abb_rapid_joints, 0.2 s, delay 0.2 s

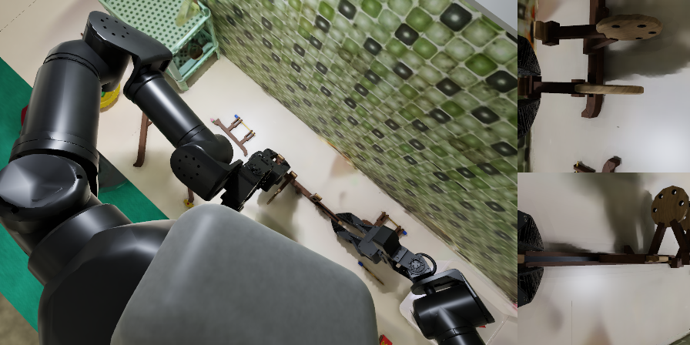R joints 119 -114 -74 -101 -34 -5 31, 308 -145 13, -1 71 -71, 100 0 -1, 16. L joints 119 128 74 -139 -78 12 -86, 314 98 102, 52 0 -86, -2 100 -1, 23. Camera 160 37 851, 11 10 -99, 67 -74 0
T_ROB_R: MoveAbsJ [118.8,-113.9,-73.7,-101.0,-33.7,-5.2,31.2], vmax, fine, tool0;
T_ROB_R: g_MoveTo 15.9;
T_ROB_L: MoveAbsJ [119.4,128.5,73.9,-139.4,-78.0,11.8,-85.9], vmax, fine, tool0;
T_ROB_L: g_MoveTo 22.7;

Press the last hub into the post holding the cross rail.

T_ROB_R: g_MoveTo 0.0;
T_ROB_L: MoveAbsJ [120.2,128.5,73.2,-138.3,-77.7,11.5,-84.5], vmax, fine, tool0;
T_ROB_L: g_MoveTo 0.0;
